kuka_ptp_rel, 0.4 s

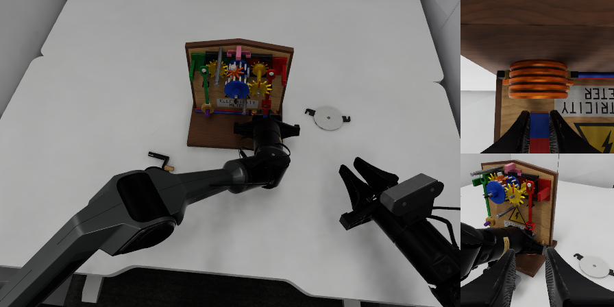R joints -14 70 -10 -57 -58 28, 285 -219 219, 84 52 -17, 53 -85 0, 22. L joints -52 151 -117 81 49 73, 497 -77 64, 89 5 -45, -5 100 0, 14. Camera 16 -43 702, 50 5 -87, 10 -99 0

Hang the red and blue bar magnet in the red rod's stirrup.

R: GRIP(22.4)
L: PTP_REL {A1 0.06, A2 0.45, A3 0.20, A4 1.40, A5 -0.16, A6 -1.41}
L: GRIP(0.0)
